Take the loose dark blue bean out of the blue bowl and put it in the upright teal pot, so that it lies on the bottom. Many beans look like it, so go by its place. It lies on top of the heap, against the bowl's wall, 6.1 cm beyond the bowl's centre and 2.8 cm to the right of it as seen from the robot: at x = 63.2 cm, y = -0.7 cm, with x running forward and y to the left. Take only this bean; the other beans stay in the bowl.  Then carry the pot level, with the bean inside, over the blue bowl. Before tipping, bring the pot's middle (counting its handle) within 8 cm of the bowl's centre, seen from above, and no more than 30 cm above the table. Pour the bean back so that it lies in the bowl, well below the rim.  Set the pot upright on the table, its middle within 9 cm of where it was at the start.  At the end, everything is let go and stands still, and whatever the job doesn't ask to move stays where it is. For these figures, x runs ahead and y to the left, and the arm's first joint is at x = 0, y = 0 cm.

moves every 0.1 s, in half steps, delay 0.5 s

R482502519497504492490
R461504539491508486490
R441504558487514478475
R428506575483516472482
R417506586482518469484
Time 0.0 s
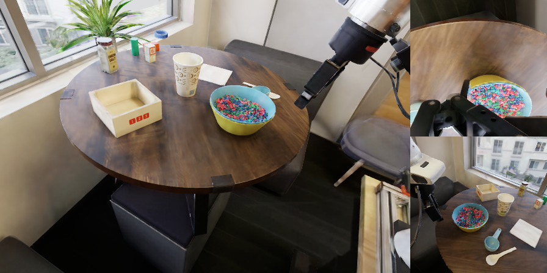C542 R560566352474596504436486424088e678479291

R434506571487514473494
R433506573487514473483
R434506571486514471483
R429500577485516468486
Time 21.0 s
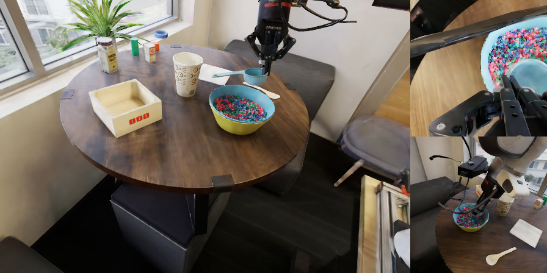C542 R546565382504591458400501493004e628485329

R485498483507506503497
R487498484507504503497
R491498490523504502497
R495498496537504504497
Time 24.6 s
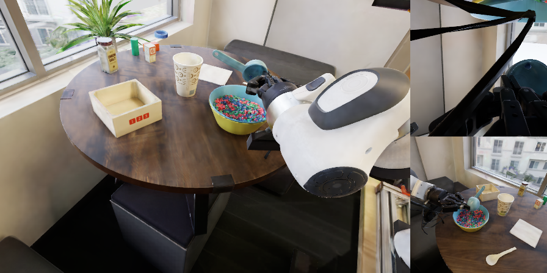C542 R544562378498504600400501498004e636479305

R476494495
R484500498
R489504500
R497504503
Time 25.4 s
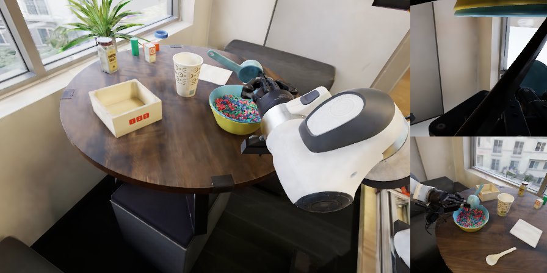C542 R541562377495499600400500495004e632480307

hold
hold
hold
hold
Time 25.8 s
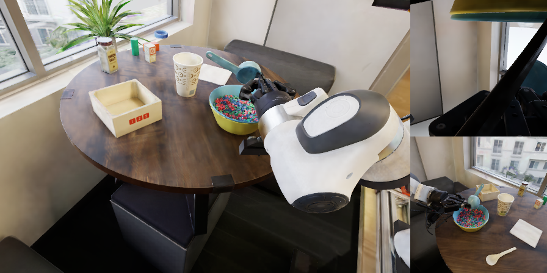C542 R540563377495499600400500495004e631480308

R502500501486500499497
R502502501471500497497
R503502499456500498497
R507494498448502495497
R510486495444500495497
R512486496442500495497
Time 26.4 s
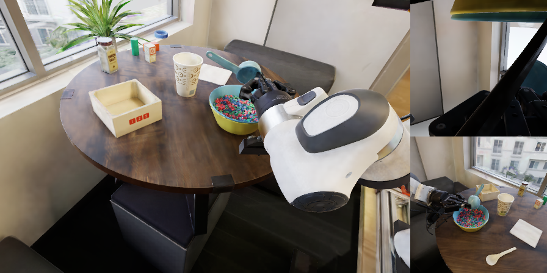C542 R540563377495500600400500495004e632480307

R513488494442498495497
R511492494442498495497
R507494492443498497497
R506496491443498497497
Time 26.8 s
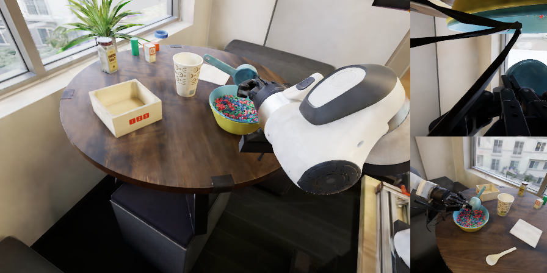C542 R539565378496525597400499496004e638478305

R501496492443496497497
R501496492443496497497
R498496493442494499497
R498494493442494499497
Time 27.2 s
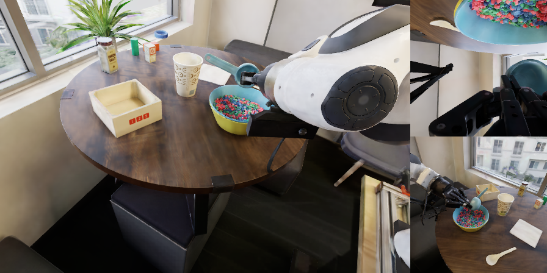C542 R540565378497547588400500497004e645477302

R500494496442494499497
R501492498444494500497
R506492511444494502497
R513492522444494502497
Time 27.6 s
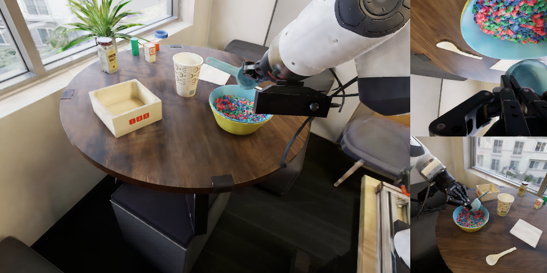C542 R541565378499570572400501498004e649476302

R524494542444496502497
R532494555442496499497
R537496566442496499497
R536494572442496499497
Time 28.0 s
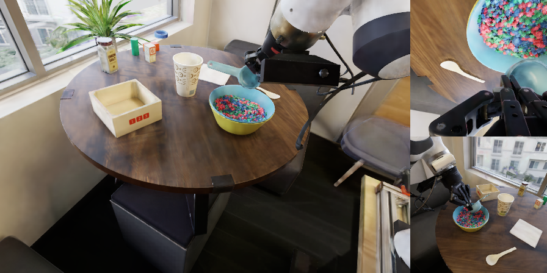C542 R543565379500587550400502497004e650476304

R534494573442496499497
R531492574442496499497
R527494575442496501497
R524496576442496501497
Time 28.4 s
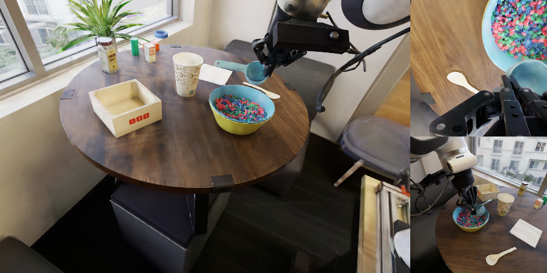C542 R551565388500598521400501497004e648477309

R514516568445496502497
R506536560450496502497
R493562540460496504497
R483580521466496504497
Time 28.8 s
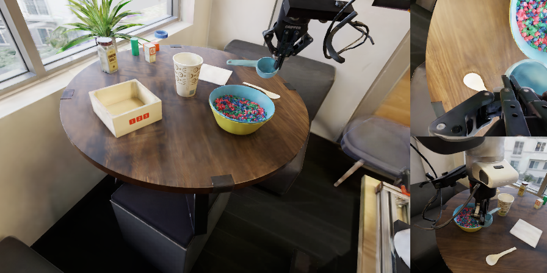C542 R559565398502600497400502497004e643479317

R477580508473496504497
R478556500480496503497
R480542501488496504497
R483528500491498505497
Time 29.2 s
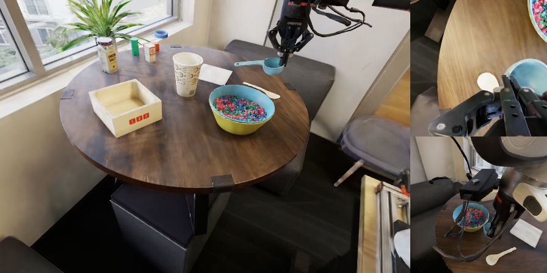C542 R565569406503596473400502497004e634484329

R485522500493498506497
R485520500494500509497
R486518503497500507497
R485518505497500507497
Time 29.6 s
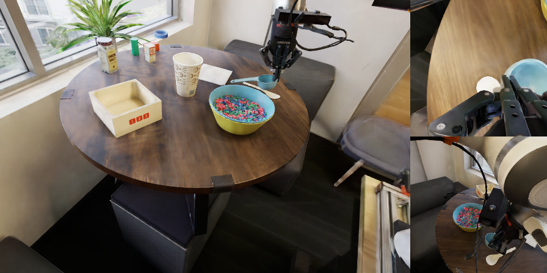C542 R564584407505593463400504495004e628489338

R485516505499500508497
R484516502499500508497
R484516502499500508497
R486516503499500508497
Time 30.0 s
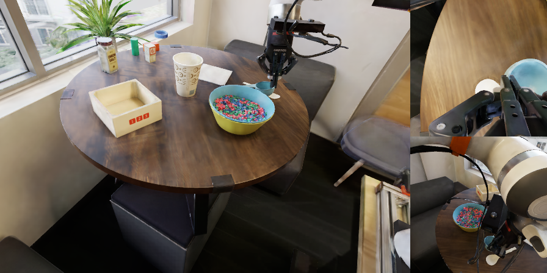C542 R564587407506592460400504495004e626491339

R487514501499502508497
R487512501499502508497
R487508499499502508497
R487508499500502506497
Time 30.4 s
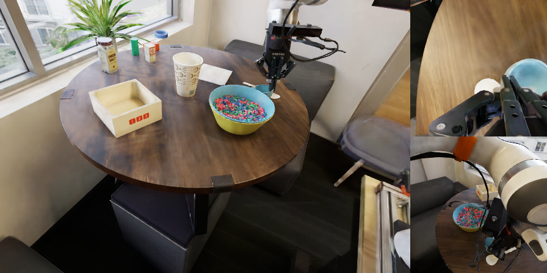C542 R564590407506591460400504494004e625492340

R487506499500502506497
R487506499500500506497
R490504498
R494502498
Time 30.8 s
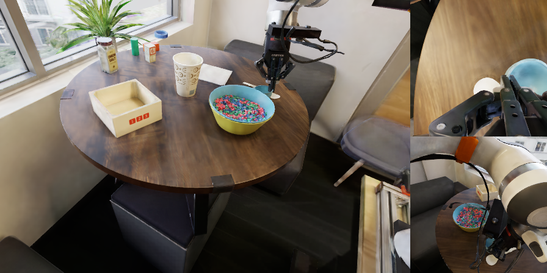C542 R564590407505591460400503494004e625492341

hold
hold
hold
hold
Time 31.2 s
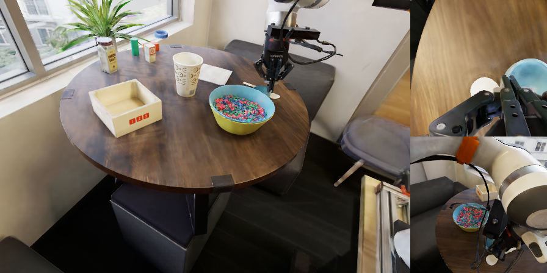C542 R562591407503591459400501495004e625493341

hold
R501500498500500500526
R501500498500500500526
R503498499500500500523
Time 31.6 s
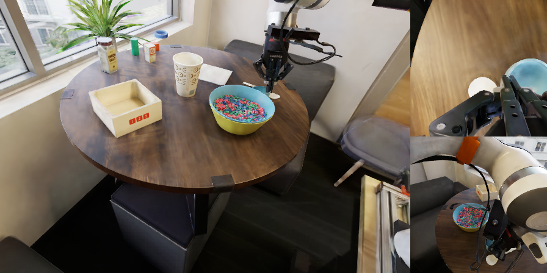C542 R562591408502591459400500495004e625493341

R502496501500500500514
R501492503500502500505
R501492503
R501492503
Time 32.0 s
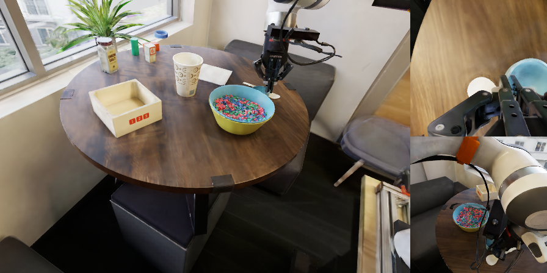C542 R562592407503591459400500494020e625493341

R500492500
R500492500
R500494500
R500494500
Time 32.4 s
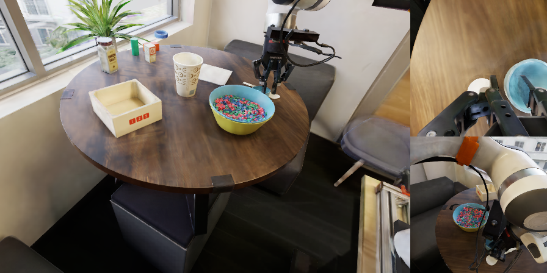C542 R562592407503591459400500495030e625493341

hold
R501478503
R500458504
R501422509498500499512
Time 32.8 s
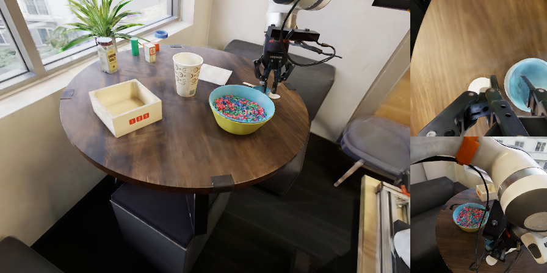C542 R562592407502591460400500495030e625492340

R502392511498500499512
R501392513499502497540
R503402514499502497540
R503442510500502496540
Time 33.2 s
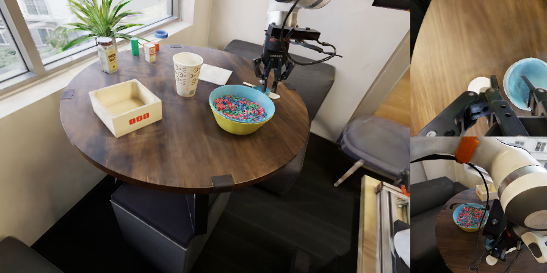C542 R562590408502592460400500495030e625492340

R503474508498502495537
R504498506498502495528
R505508504498502495520
R504508506498502495511
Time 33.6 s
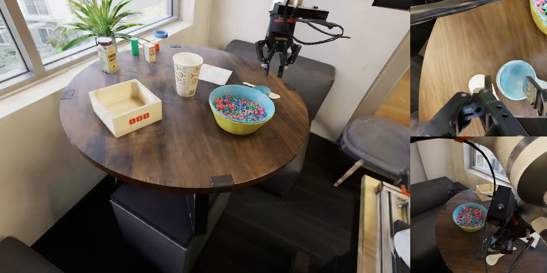C542 R562573409501592460400498494056e627491339

R502508505
R502508505
R500506506
R500504506
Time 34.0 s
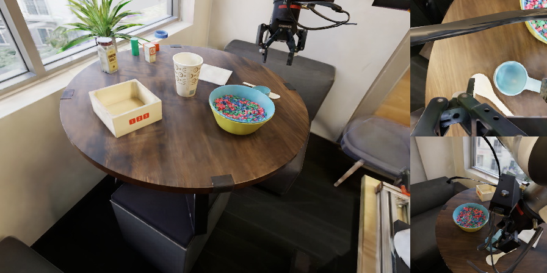C542 R562570409500592460400498494087e627490339

R499502504
hold
hold
hold
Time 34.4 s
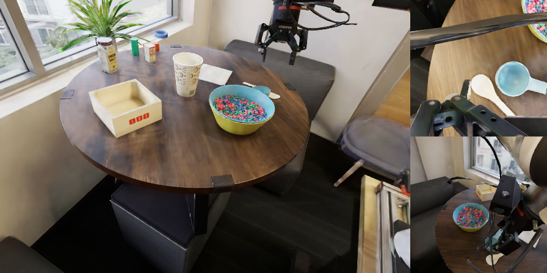C542 R562571409501591459400499495088e627491340

hold
hold
hold
hold
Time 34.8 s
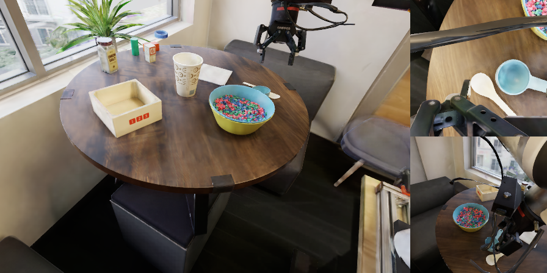C542 R562571410502591459400500495088e626492340

hold
hold
hold
hold
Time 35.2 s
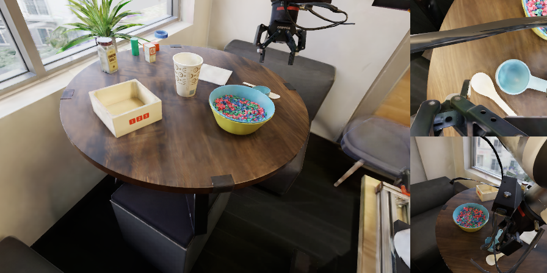C542 R562571410502591459400500495088e626492340

hold
hold
hold
hold
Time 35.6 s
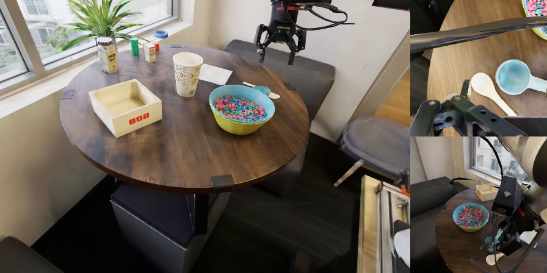C542 R562571410502591459400500495088e626492340

hold
hold
hold
hold
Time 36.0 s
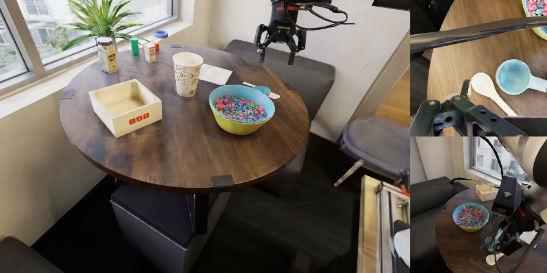C542 R562571410502591459400500495088e626492340

hold
hold
hold
hold
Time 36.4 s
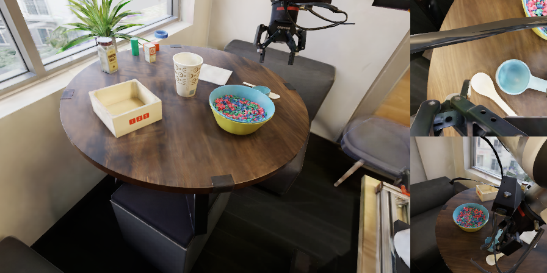C542 R562571410502591459400500495088e626492340

done
